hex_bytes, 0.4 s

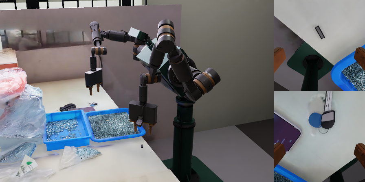R -285 736 2005, -1 100 0, 49 0 87, 72. L 30 747 1454, 0 100 0, -90 0 43, 72. Base. Head 0 62. Camera 840, 0 34 94, 100 0 0

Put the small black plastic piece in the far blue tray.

8008008008008008000008217F987581480DD02002800800800800800
